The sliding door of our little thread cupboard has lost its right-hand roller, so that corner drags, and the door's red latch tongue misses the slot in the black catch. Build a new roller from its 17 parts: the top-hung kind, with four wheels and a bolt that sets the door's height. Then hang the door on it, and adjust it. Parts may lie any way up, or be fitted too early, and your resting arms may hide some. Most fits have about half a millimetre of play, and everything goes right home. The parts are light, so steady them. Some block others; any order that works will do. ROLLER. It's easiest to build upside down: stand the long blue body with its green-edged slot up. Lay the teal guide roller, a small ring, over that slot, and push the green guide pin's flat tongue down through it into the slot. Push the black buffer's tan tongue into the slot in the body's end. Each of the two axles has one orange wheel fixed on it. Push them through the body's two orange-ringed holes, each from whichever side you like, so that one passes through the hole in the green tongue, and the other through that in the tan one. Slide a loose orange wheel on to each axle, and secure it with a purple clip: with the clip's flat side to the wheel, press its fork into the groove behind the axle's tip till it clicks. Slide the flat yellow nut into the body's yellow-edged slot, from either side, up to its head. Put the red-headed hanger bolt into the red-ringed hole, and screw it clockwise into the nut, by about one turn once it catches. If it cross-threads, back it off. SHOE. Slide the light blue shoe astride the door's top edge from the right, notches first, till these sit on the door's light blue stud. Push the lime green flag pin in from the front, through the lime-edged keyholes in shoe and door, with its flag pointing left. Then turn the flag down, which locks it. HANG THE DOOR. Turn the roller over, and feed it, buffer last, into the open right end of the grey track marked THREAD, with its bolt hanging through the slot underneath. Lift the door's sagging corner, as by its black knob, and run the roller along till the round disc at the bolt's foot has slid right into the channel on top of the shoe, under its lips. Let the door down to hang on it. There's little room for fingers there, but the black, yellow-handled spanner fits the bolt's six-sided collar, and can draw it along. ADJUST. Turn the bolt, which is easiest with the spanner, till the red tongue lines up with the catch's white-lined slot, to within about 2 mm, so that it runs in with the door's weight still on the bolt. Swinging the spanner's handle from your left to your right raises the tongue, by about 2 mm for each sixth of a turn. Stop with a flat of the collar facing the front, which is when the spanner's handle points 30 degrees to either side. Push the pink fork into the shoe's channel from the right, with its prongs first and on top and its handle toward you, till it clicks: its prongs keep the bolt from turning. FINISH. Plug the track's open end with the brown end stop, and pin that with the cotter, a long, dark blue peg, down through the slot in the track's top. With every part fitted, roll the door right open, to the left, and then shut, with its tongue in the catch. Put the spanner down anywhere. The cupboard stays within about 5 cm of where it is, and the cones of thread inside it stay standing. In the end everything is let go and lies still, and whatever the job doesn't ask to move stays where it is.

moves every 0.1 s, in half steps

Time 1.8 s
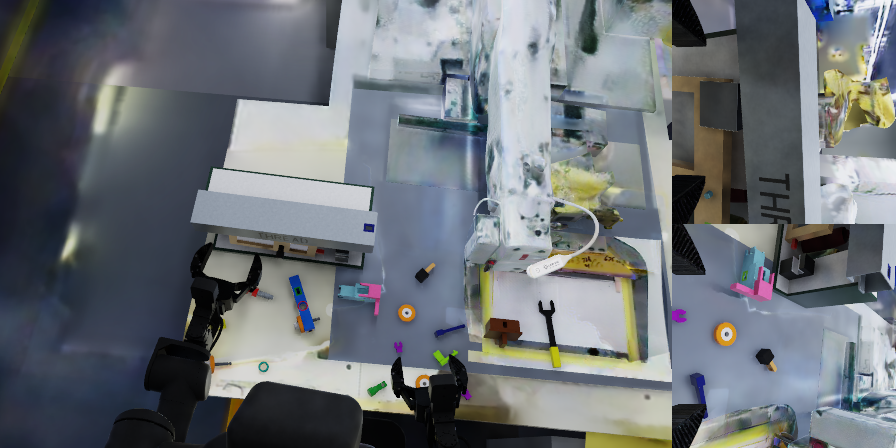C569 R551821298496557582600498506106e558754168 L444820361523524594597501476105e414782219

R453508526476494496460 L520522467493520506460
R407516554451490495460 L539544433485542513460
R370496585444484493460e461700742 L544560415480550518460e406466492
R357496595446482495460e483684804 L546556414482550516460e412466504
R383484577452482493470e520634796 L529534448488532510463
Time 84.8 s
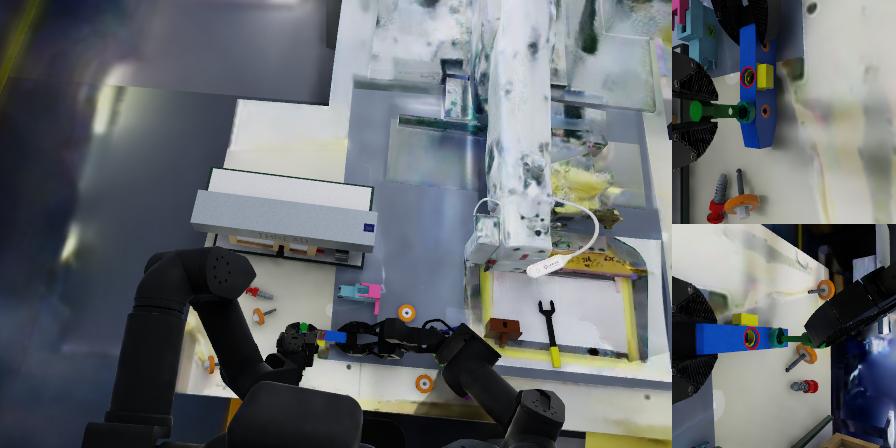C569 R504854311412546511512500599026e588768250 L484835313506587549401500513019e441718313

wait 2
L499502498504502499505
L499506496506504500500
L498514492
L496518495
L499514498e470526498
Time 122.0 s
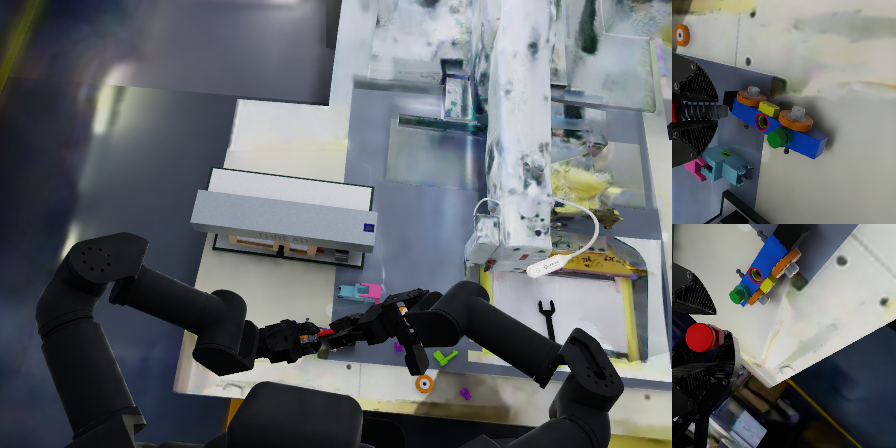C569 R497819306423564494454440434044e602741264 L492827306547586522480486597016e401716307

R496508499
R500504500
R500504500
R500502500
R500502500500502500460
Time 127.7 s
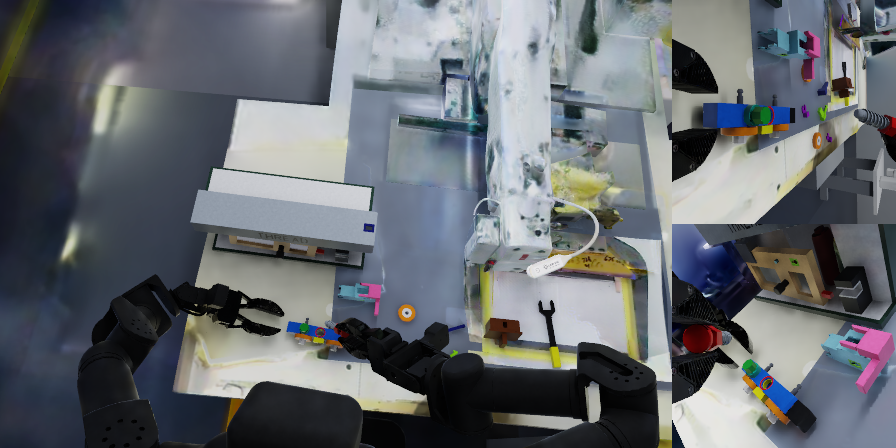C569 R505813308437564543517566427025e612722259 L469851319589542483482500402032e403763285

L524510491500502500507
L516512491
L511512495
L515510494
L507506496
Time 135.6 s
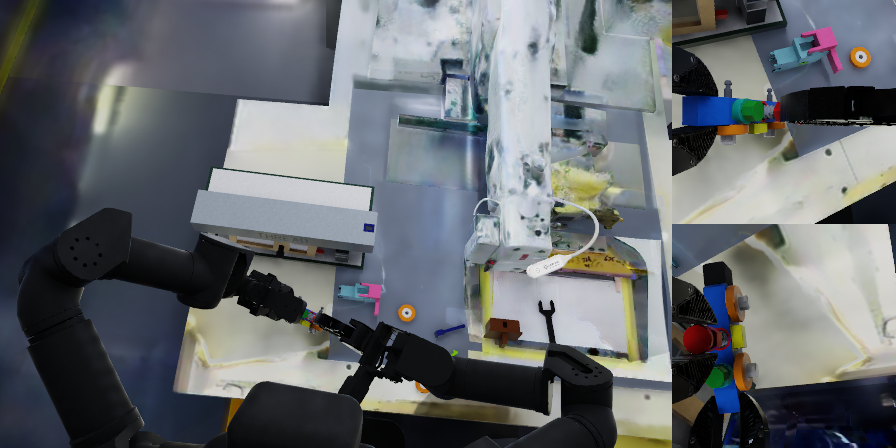C569 R493825316436565541444424533026e604742261 L474820323532595505459519411026e404692306

R495500497434568544500
R495500497434568544500e497538461
R495498497434566544500e496540457
R495498497432568545500
R498498499434568544500
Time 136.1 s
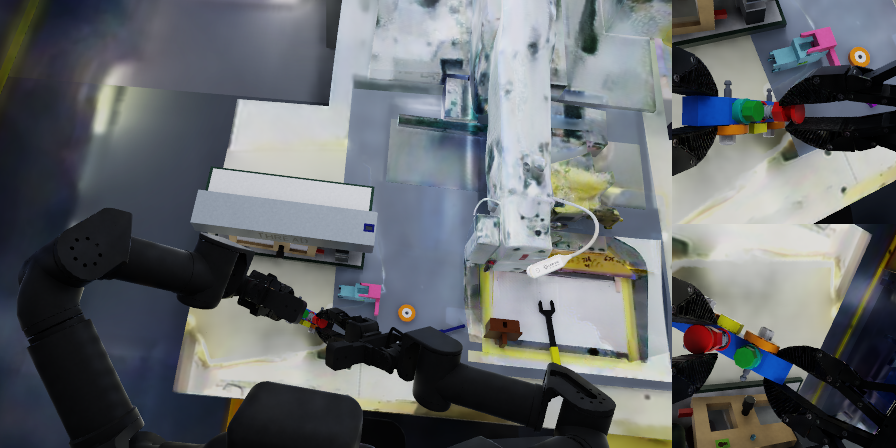C569 R493825316436565541512456589026e603750252 L474820323532595505459519411026e404692306

R496498499434568544500
R496498499434568544500
R494500502434568544500
R496500501434568544500
R496500501434568544500e476544453
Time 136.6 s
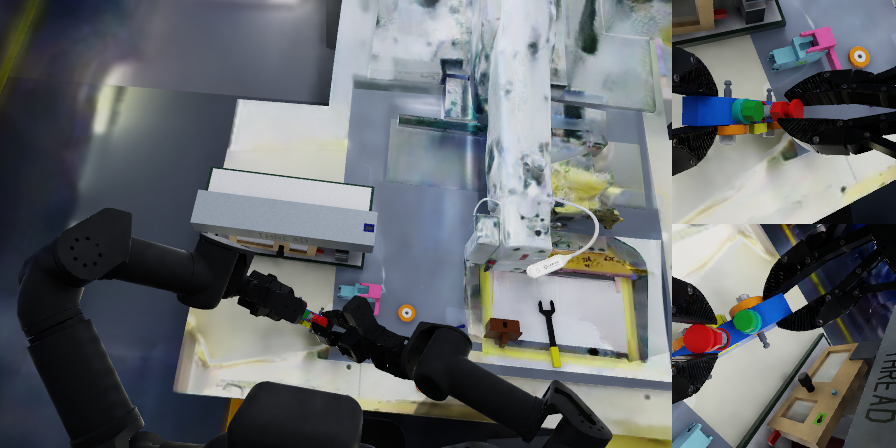C569 R493825316436565541566519573026e601757245 L474820323532595505459518411026e404692306

R496500501434568544500e472546448
R496500501434568544500
R496502501434568544500
R497502503434570546500
R496502501432570546500
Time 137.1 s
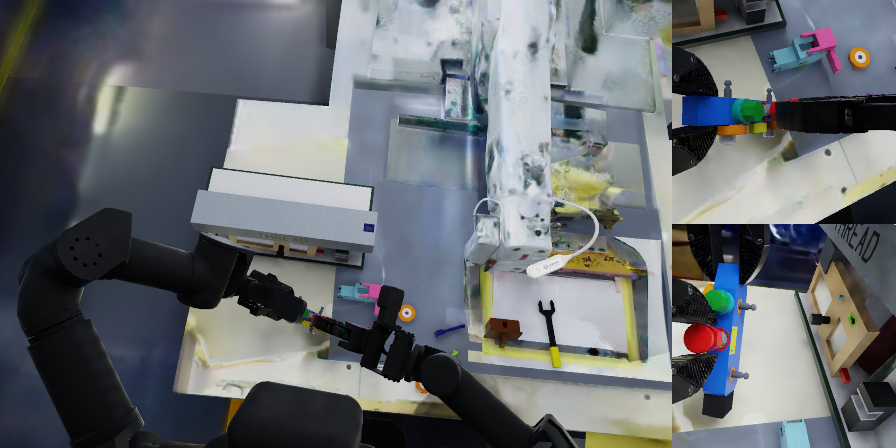C569 R492826316436565541567573488026e593768231 L474820323532595505459519411026e404692306

R498502499432570545500
R498502499432570545500e438544430
R496500499434570544500e423544426
R498502499432570545500
R497500497432570545500
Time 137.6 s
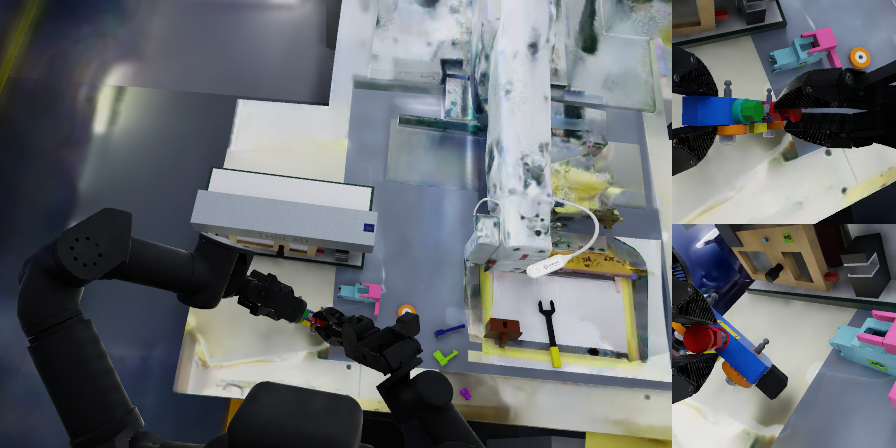C569 R492826317436565541507558419026e577777217 L474820323532595505459519411026e404692306

R498500499432570545500
R495500497460542528500
R496498499488512510500
hold
hold
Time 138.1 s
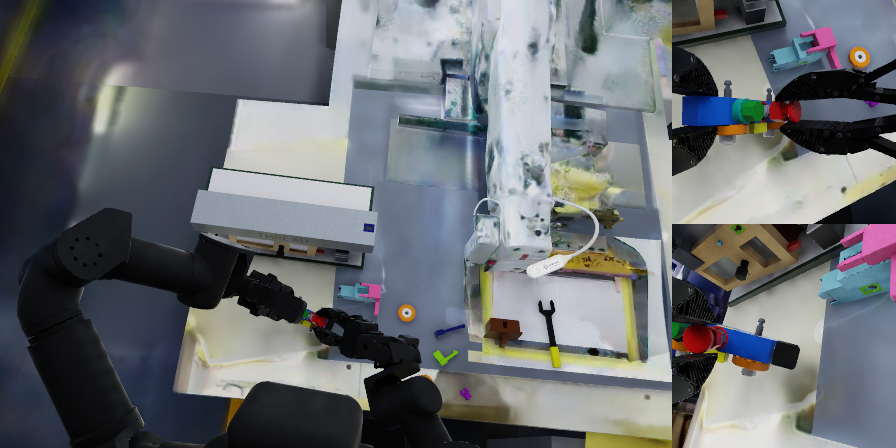C569 R492826316436565541478536409026e566780211 L474820323532595505459519411026e404692306

R496498499
R496498499
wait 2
R498500499530472483514
R498502501559444466513
R508512498568434455511
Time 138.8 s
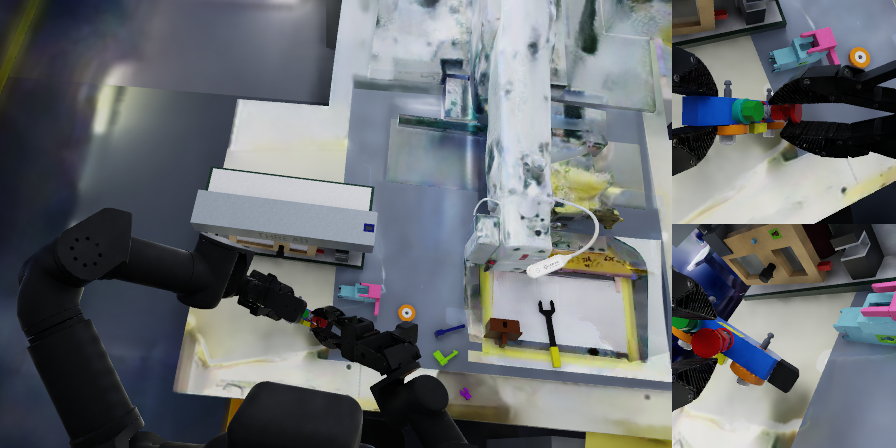C569 R491826316435563543507561421036e575778215 L474820323532595505459519411026e404692306

R508512500568434454500
R505508496566434456500
R506506500566434456500
R506506500568434455500
R504502501568434455500e532476545
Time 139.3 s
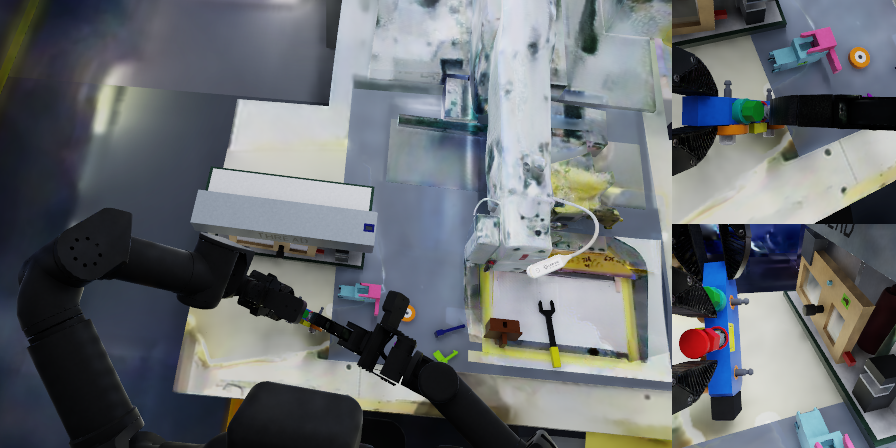C569 R492827316435562544565575490038e591770228 L474820323532595505459519411026e404692306

R504502499566434454500e525478543
R501498502566434454500
R500496500566434454500
R499496498566434456500
R499496496566434456500
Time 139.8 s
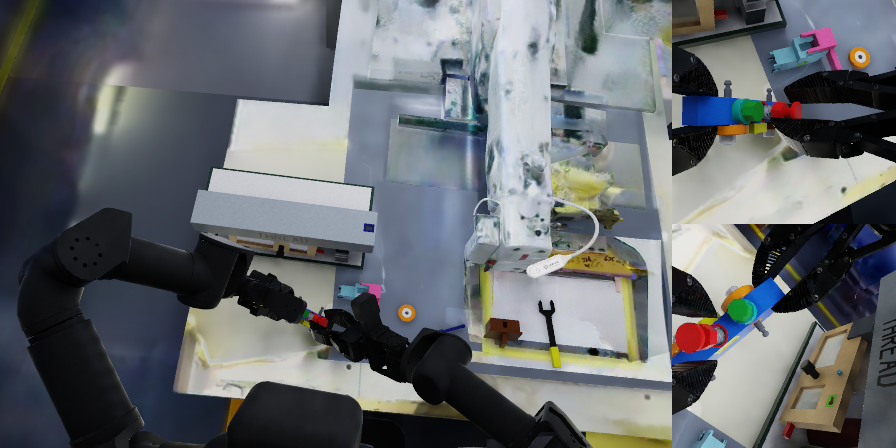C569 R492827317435562544570525567038e597763238 L474820323532595505459519411026e404692306

R498498494564434455500
R498500492564434455500
R498500494566434454500
R500502492564434455500
R500502492565434457500e512476521
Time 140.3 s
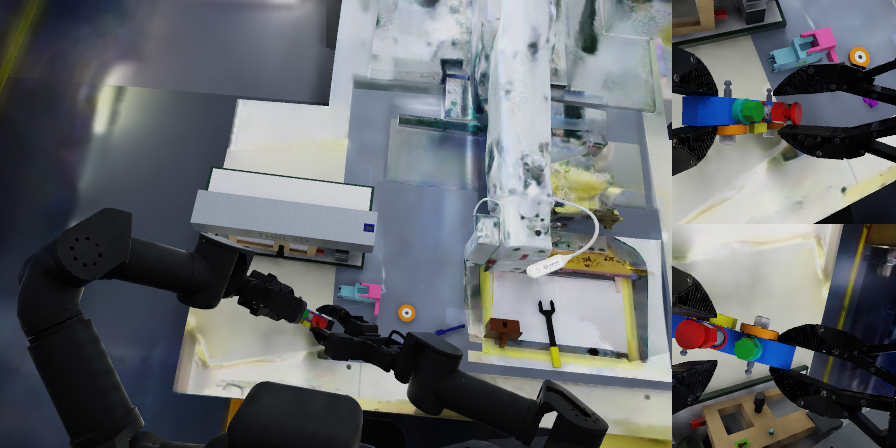C569 R491826317435562544516454588038e601756247 L474820323532595505459519411026e404692306

R503504495564434455500e510478520
R504508493563436453500
R504504499566436454500
R505506496564434455500
R508508500536462473500
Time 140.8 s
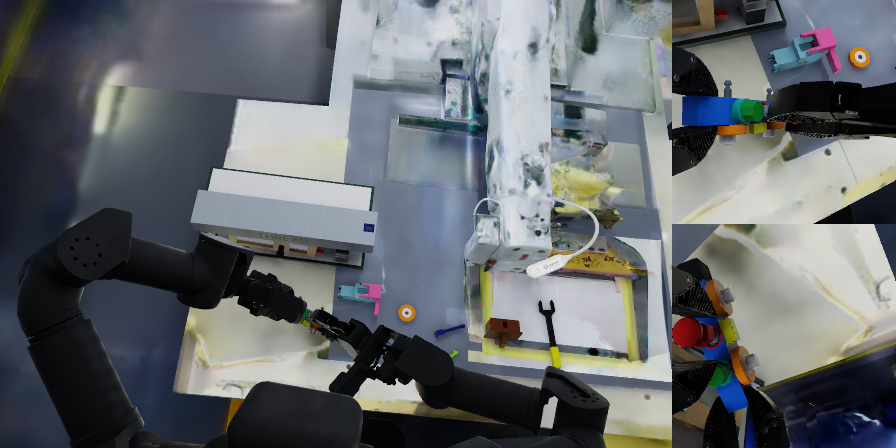C569 R491827316434562543452422540038e603751253 L474820323532595505459519411026e404692306

R509506504510490491500
R507502502
R504500501
R504500501
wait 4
R500500500500500500495
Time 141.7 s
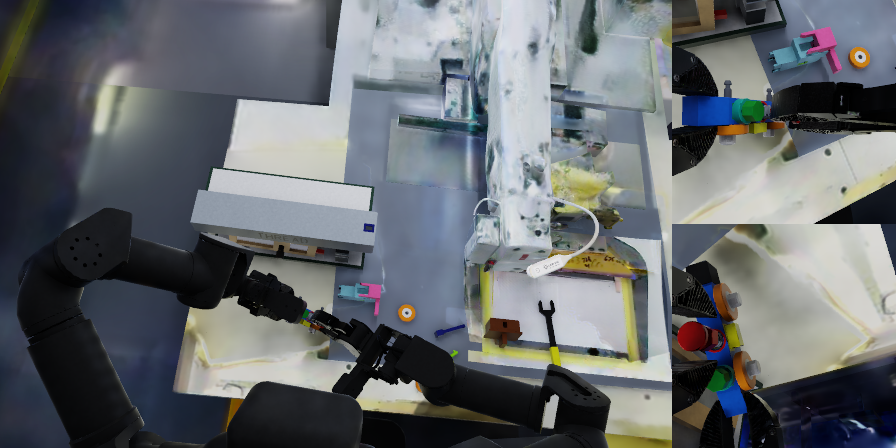C569 R492827316435563543449422537038e603750253 L474820323532595505459519411026e404692306

R500500500500500500495
R500500500500500500492
R500500500500500500492
R500500500500500500492
R500500500500500500492
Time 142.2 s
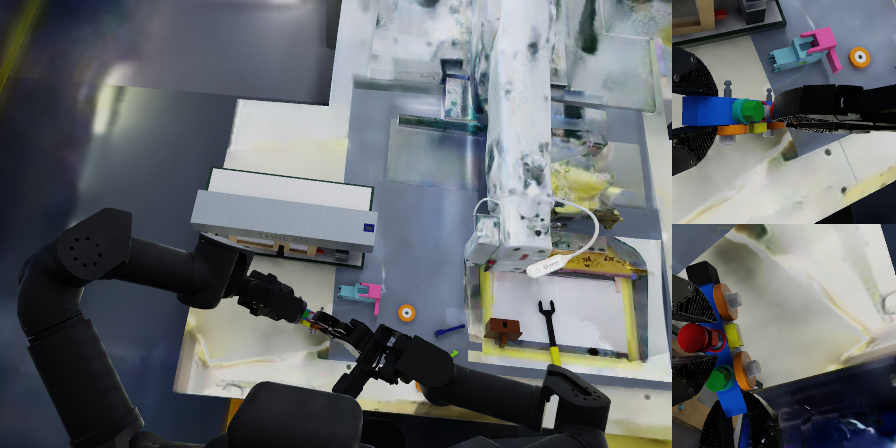C569 R492827316435563543449422537027e603750253 L474820323532595505459519411026e404692306

R500500500500500500492
R500500500500500500492
R500500500500500500492
R500500500500500500495
R500500500500500500506
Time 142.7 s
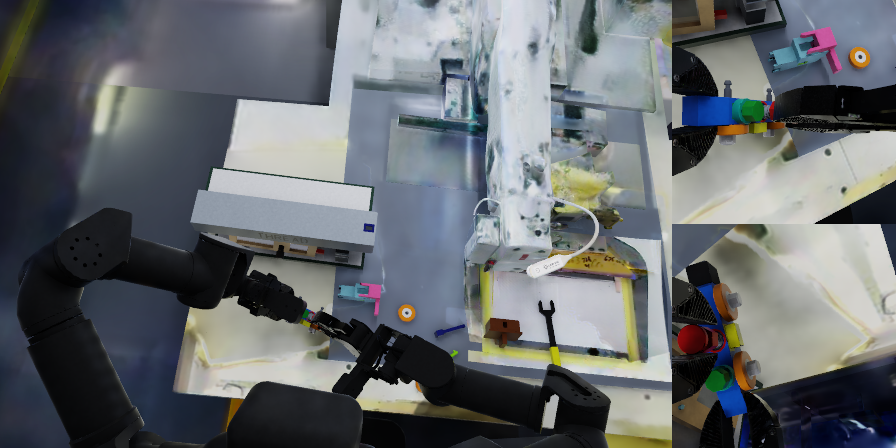C569 R492827316435563543449422537025e603750253 L474820323532595505459519411026e404692306

R501500502470530519500
R499500502439560540500
R499500502430570547500
R499500504430570547500
R499500504430570547500
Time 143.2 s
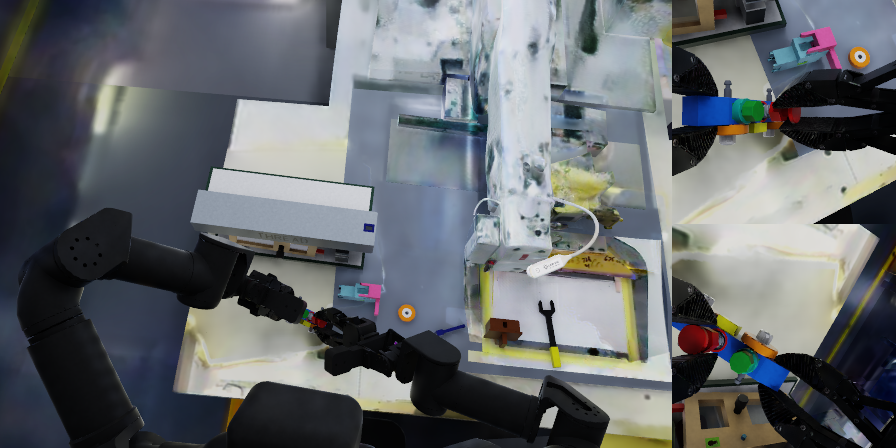C569 R492827316435563543501444583025e602754248 L474820323532595505459519411026e404692306

R499498504430570545500
R499498504430570545500
R499500504430570547500e465552443
R500500506431570549500e457558435
R502502506429572550500
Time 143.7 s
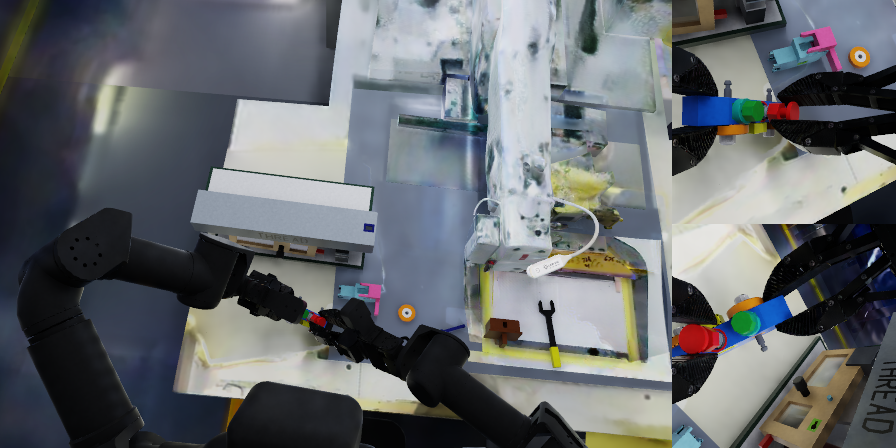C569 R491827317435563542568524569026e594766236 L474820323532595505459518411026e404692306

R502502506428572548500
R502502506428572548500
R504502505428572548500
R504504505428572548500
R501504504428572548500
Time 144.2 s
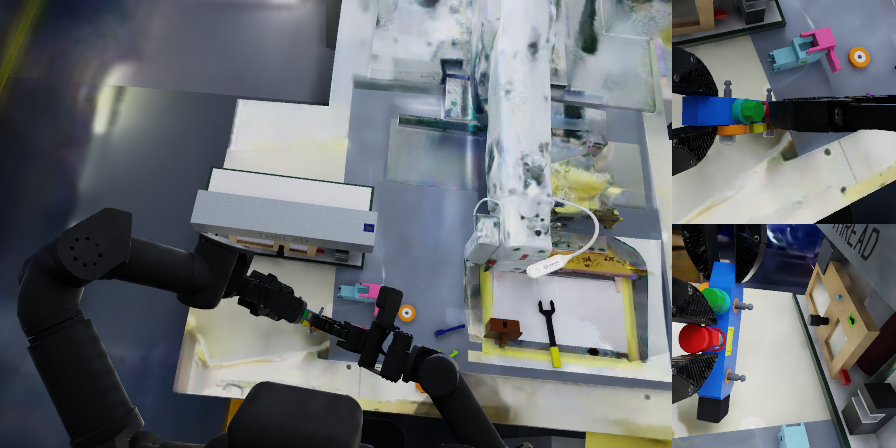C569 R491827317435563543565575488026e578777222 L474820323532594505459519411026e404692306

R501506502428572548500e403534430
R501506502428572548500e397528432
R500504500427572550500
R499504498429572550500
R498502499428572548500
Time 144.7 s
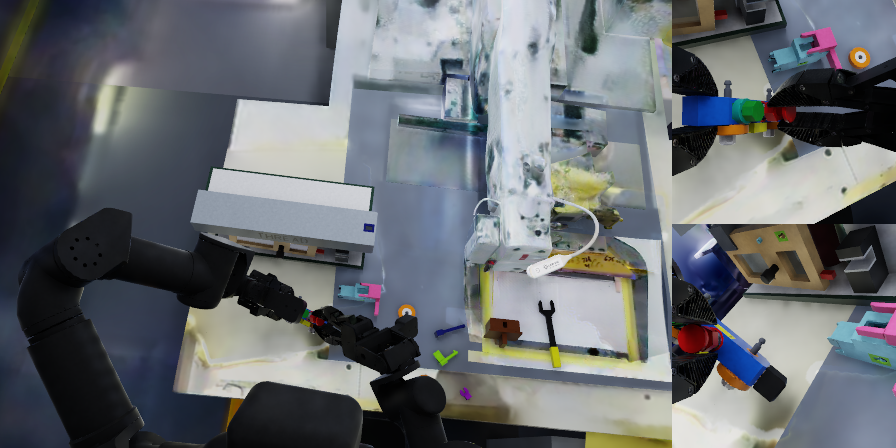C569 R491828318436563543501557418026e555782208 L474820323532595505459519411026e404692306

R498500499456542529500e453500480
R498498499486514510500e506498498
hold
hold
hold
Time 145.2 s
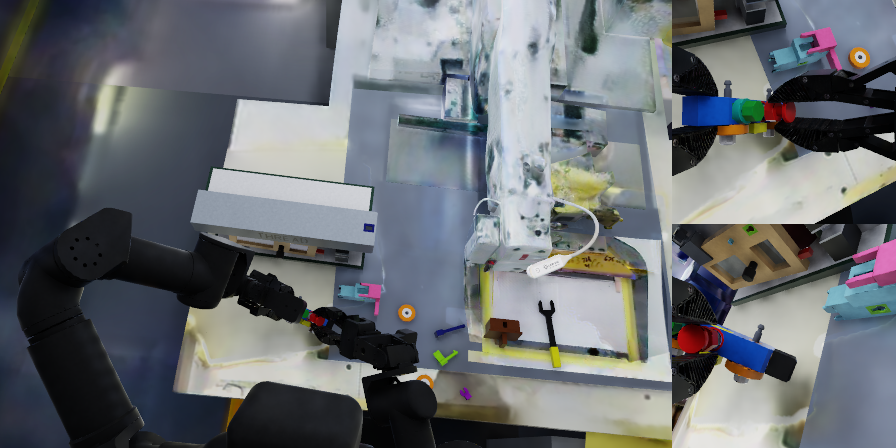C569 R491828318436563543486546412026e549782206 L474820323532595505459519411026e404692306

hold
R498500499501500502514
R498500499501500502509
R499502498500498500507
hold
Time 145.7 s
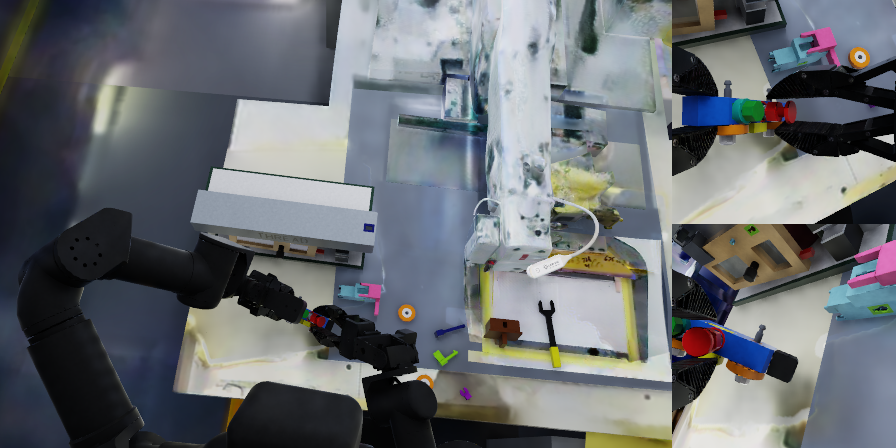C569 R491828317435563543486546412034e550782205 L474820323532595505459519411026e404692306

hold
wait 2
R519482488
R539466476
R568488489503478482500e596490524
R582518504505456465500e630492577
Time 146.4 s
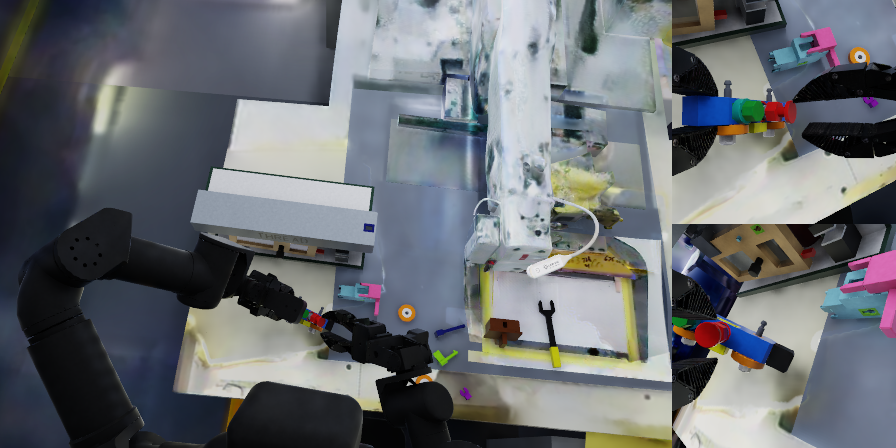C569 R499825314435567536499546411034e560780207 L474820323532595505459519411026e404692306

R595534525508444456500
R584536530507442459500
R585542534506442457500
R584542532507442459500
R584542530507442459500
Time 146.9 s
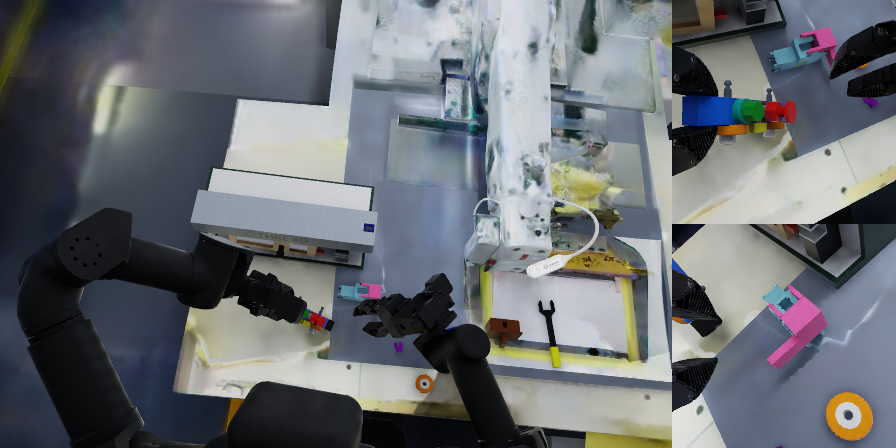C569 R520836319452587510559540430034e582775235 L474820323532595505459519411026e404692306

R585542530506442457500
R582540533506442457500e529450608
R582540531507442459500e519448603
R585540530506442457500
R583540528504442457500
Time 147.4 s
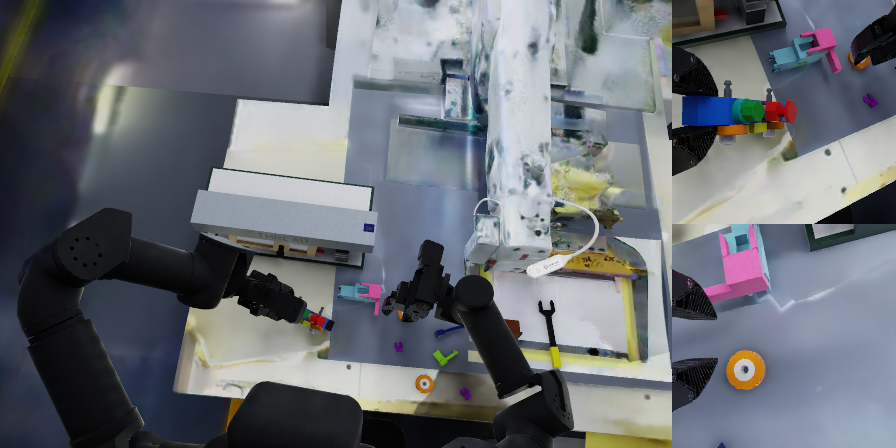C569 R542847325487599498596512474034e587765258 L474820323532595505459519411026e404692306

R557528525504456470500
R536516517503472480500
R517508508502486491500
hold
R496500501
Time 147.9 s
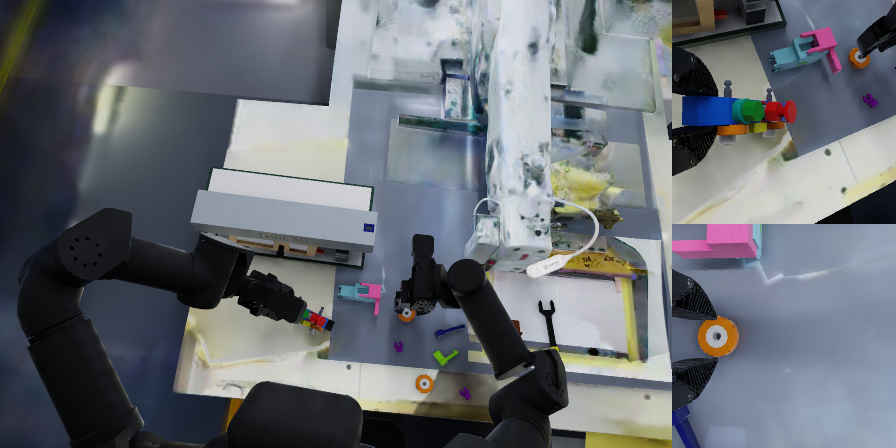C569 R549850328500600499600500491034e585761266 L474820323532595505459519411026e404692306

R496502499
R496502499
R496500499
hold
hold
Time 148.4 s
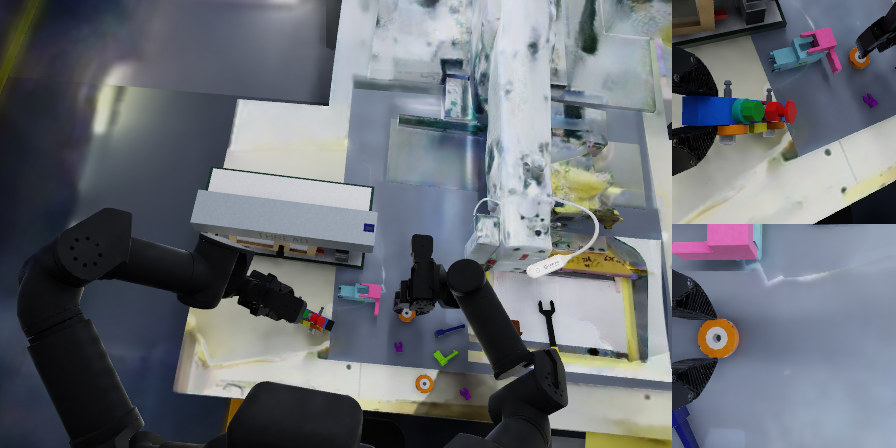C569 R548850328500600499600500492034e584761266 L474820323532595505459519411026e404692306

R499516498502500499526
R499528498504502499526
R498526494502502499521
R499520496500500500509
R500518500
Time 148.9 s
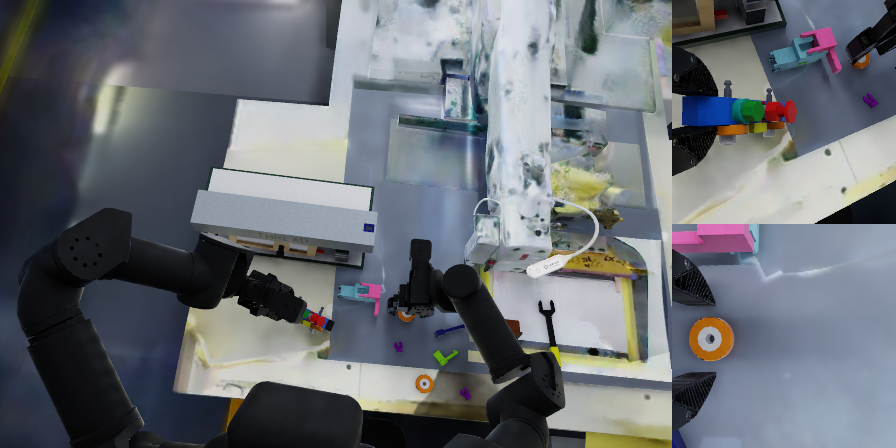C569 R548856328500600501600500491060e584763265 L474820323532595505459519411026e404692306

R500518500
R501508502
R501508502
R501512504
R500514500
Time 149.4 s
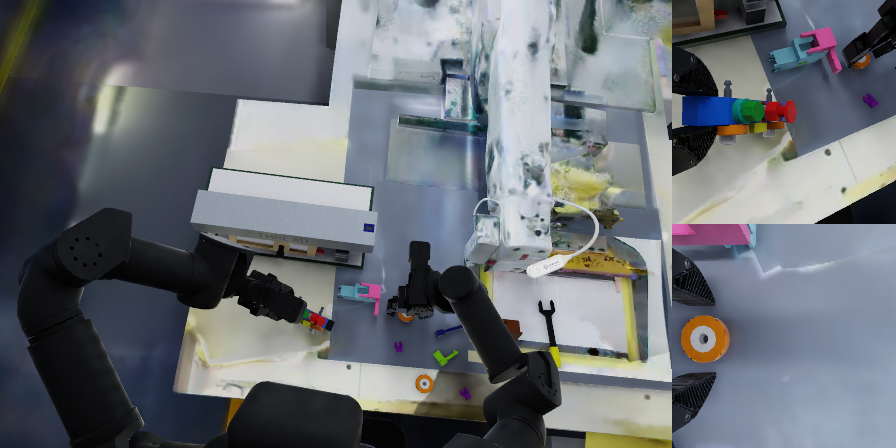C569 R548859328500600501600500491060e582763266 L474820323532595505459519411026e404692306

R501512502
R501506502
hold
hold
hold
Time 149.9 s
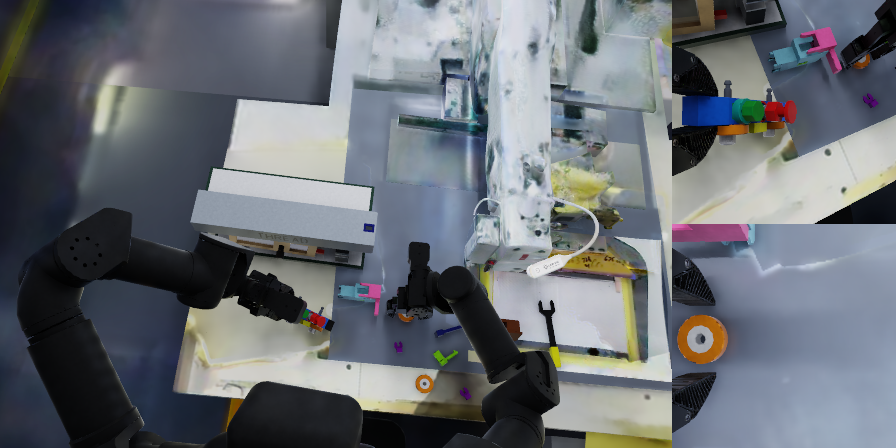C569 R548860327500600500600500491060e582763266 L474820323532595505459519411026e404692306

R501500502500500500460
R501500502500500500460
R500500500500500500460
R502500499500500500460
R502500499500500500460
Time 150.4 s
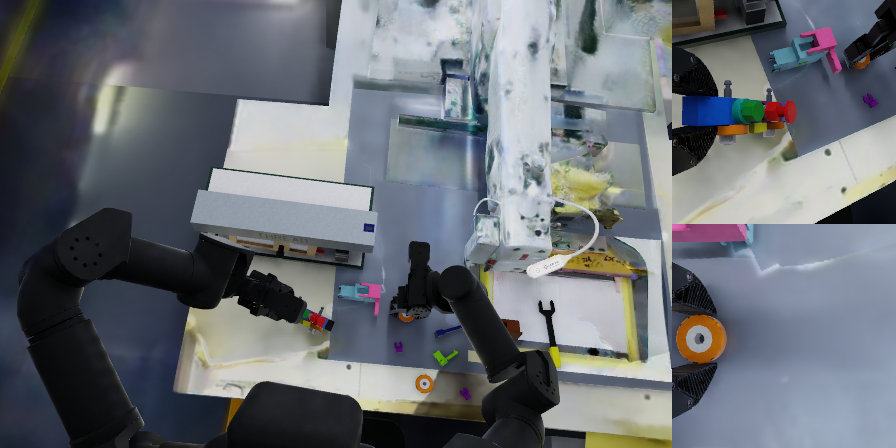C569 R548860328500600501600500491043e582763266 L474820323532595505459519411026e404693306

R502500499500500500460
R498468499501498502490 L505508495521506486490
R496438499502496501490 L511518488540512472490
R472418496513478509490 L505528467543512467490
R444412485520460517490 L505530465543512467490
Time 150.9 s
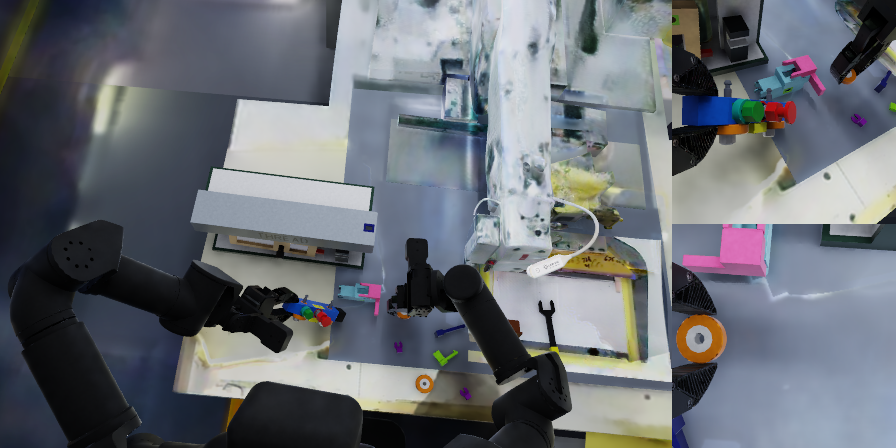C569 R544848327495600505600505502043e586761264 L478822323552581528459552425026e398700305

R429422477515452516490 L503530468543512467490
R432434480512454511490 L503532468543512467490
R432440482508458506490 L504534470543510469490
R434440479504460501490 L502536470543510469490
R428442481500464494490 L504534470543512469490e497620476
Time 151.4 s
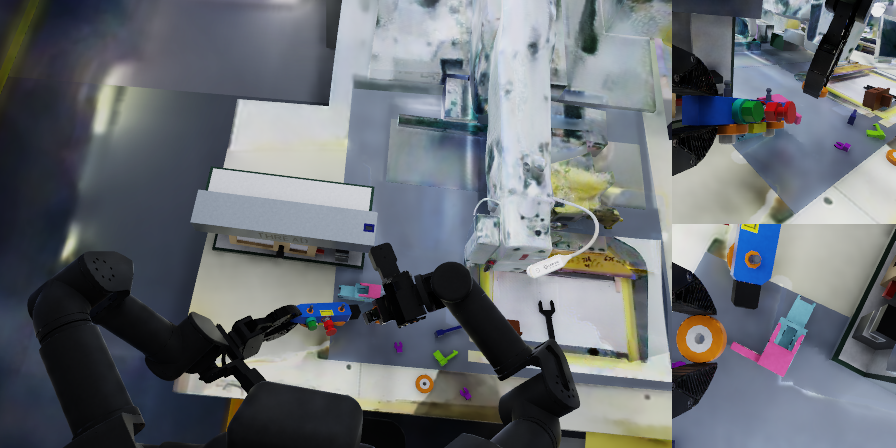C569 R528833321486599508593510536043e588759265 L480826319574548547473586456026e396721304

R426446482497466490490 L504534472545512468490e505622467
R424450480494470485490e460450584 L505532476544510466490
R428452481491476477490e452436593 L509532474547512468490
R453482488496484478490 L509526479535510476490
R469514494498490484490 L506520486523506485490
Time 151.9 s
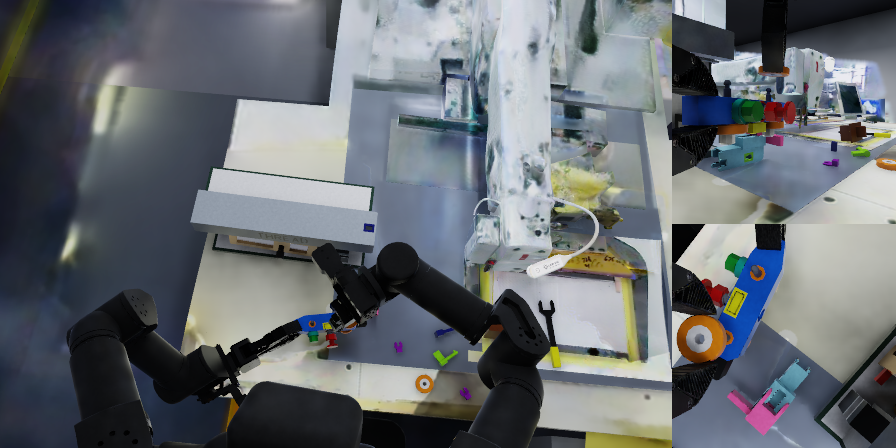C569 R510822316498600500583501556043e577749283 L482833314587504549497600496026e401749295

R493518496498496492490e481486520 L505506495512502492490e500532477
R496504499e496484514 L503502497e491514484
R506498507
hold
hold
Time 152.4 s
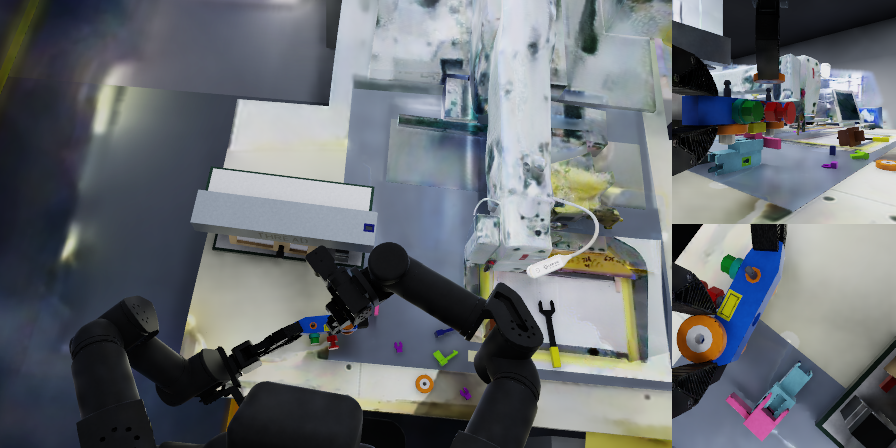C569 R509824315500600500582500558043e575748286 L483834313587501549500600499026e401753292

hold
R502502501499496498505
R503504503499490498500
R502506506500486500500
R501506504500486500500e497468520
R499508502500492500500e502464520
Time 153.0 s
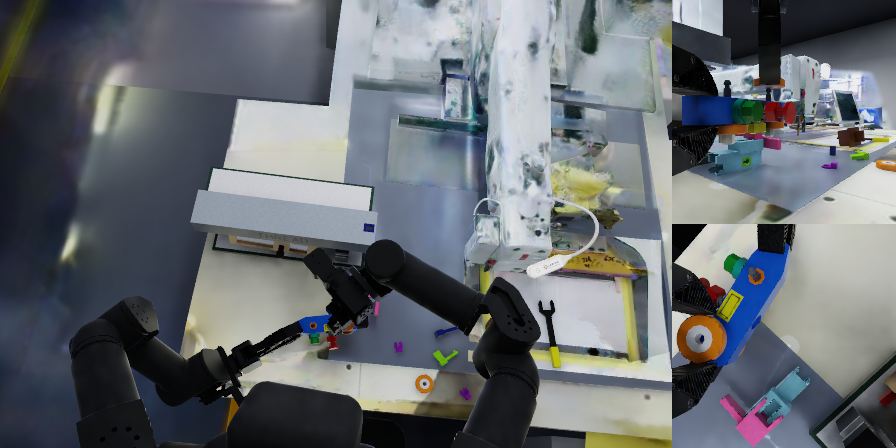C569 R509826316500600499577501564043e574746288 L483834313587500549500600500026e400753292

R506508507
R504512501
R502512499
R501508498e501492504
Re502490506
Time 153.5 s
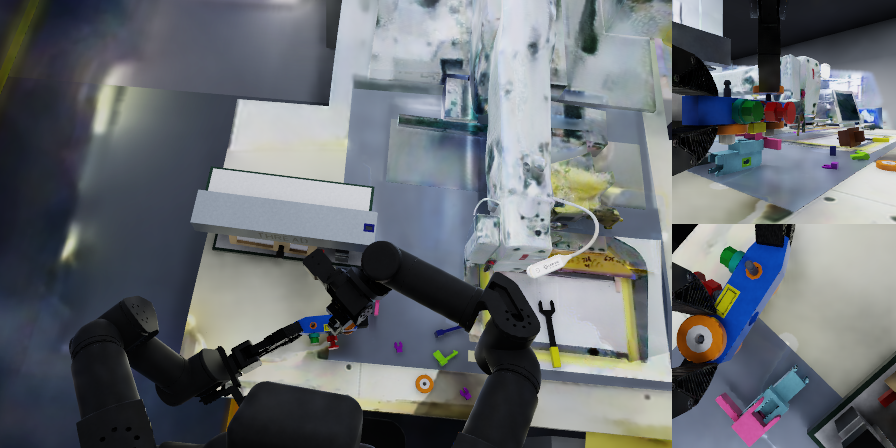C569 R509828316501600499576500565043e574743289 L482834313587500549500600500026e400753292

hold
hold
hold
R502506499
R502512499
R500510500
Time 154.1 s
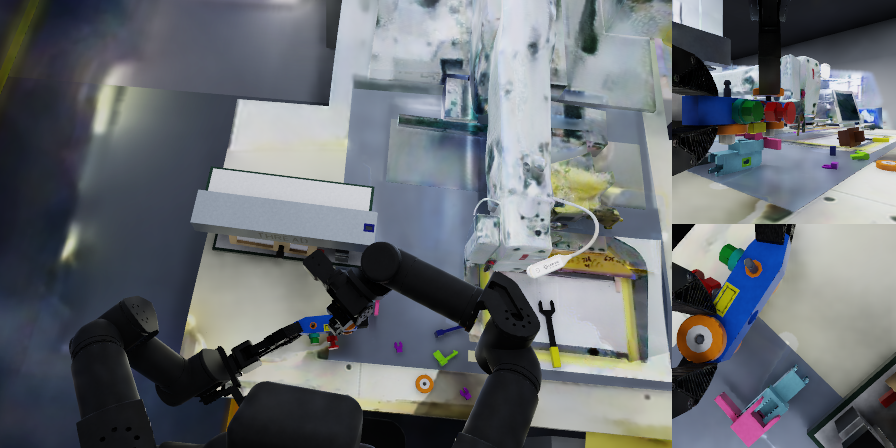C569 R509829316501600500576500565043e574743289 L482834313587500549500600500026e400753292

R500510500
R500514500
R500512500
R500506500
Re501490504
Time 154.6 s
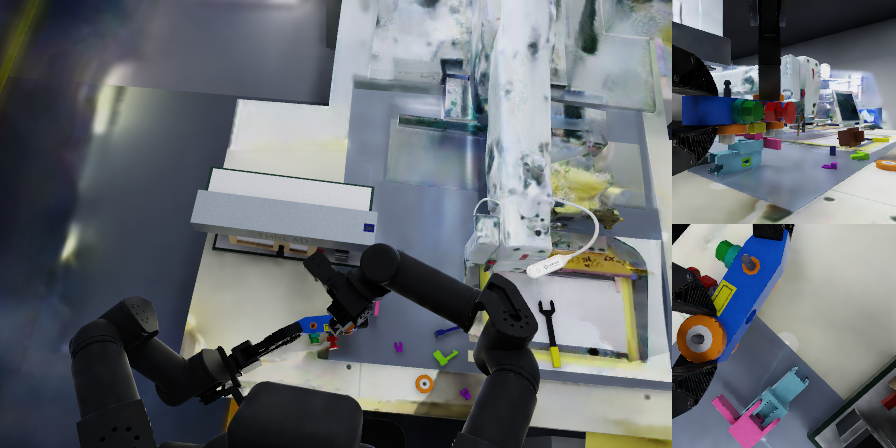C569 R509831316501600500576500565043e573744289 L482834313587500549500600500026e400753292

Re501490504
hold
hold
hold
R500500500500500500514
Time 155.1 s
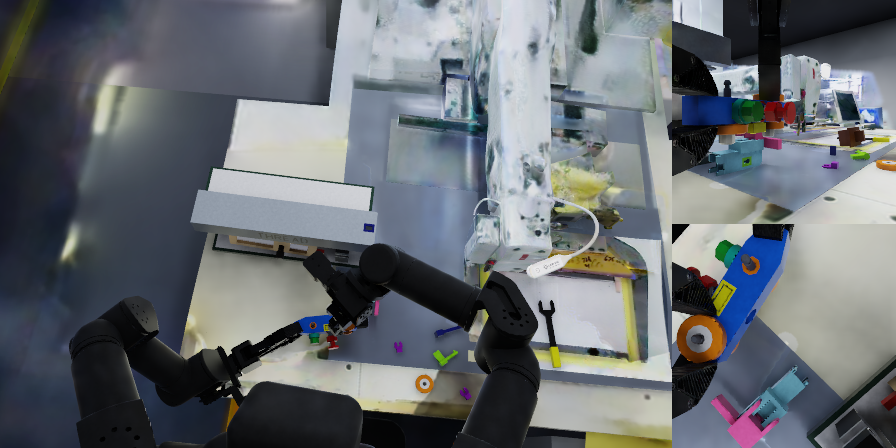C569 R509831316501600500576500565043e573743289 L482834313587500549500600500026e400753292

R500500500500500500507
R500500500500500500505
hold
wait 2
R505472496502502501500
R511446495505506503500
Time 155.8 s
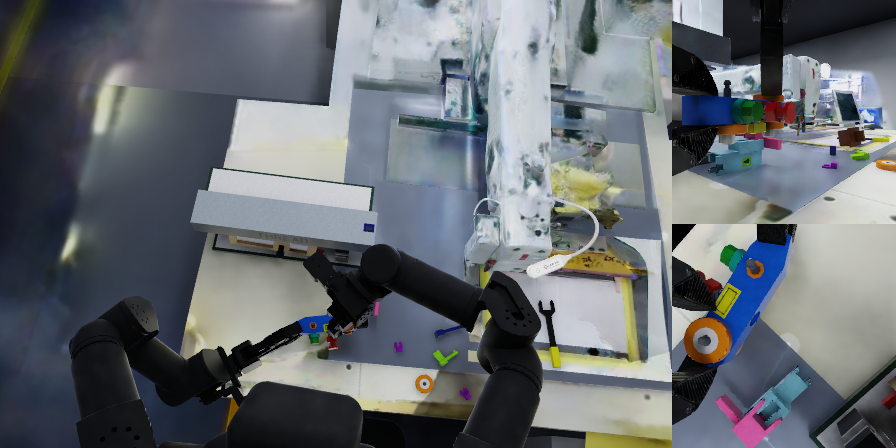C569 R510828315501600500577499564051e577743286 L482834313587500549500600500026e400753292

R549490484521522509500
R581546471534536515500 Le484502488
R598578436532542518500 Le481504485
R596578435532542516500 L495498504
R594580429530542518500 L506494500
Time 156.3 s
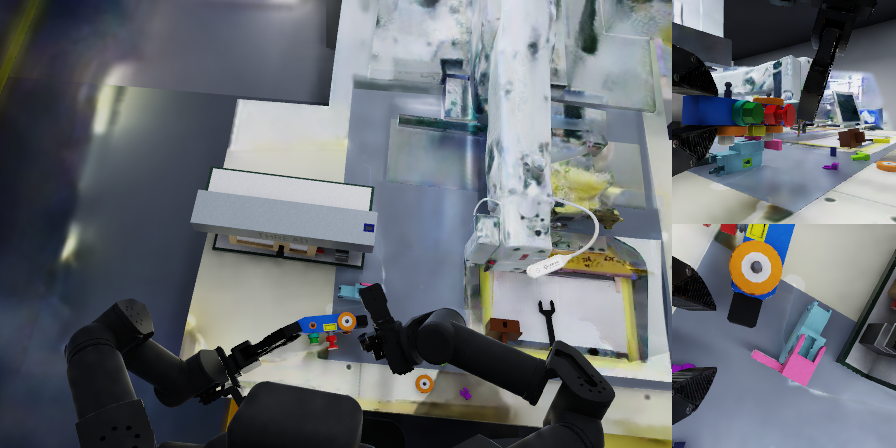C569 R530838311493594534594495535051e602747258 L482834313587500549500600500026e398754290

R593576432532542518500
R574562437520532513500
R548550443509520508500 Le484504486
R523524479505510503500 Le484502488
R513514486 L496502501
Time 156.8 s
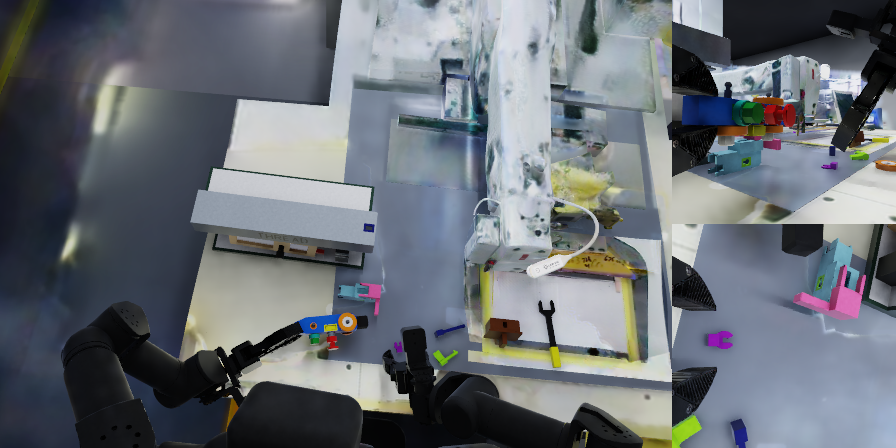C569 R543849301493587549599499514051e610745238 L482834313587500549500600500026e397754289

R503502497
hold
hold
hold
hold
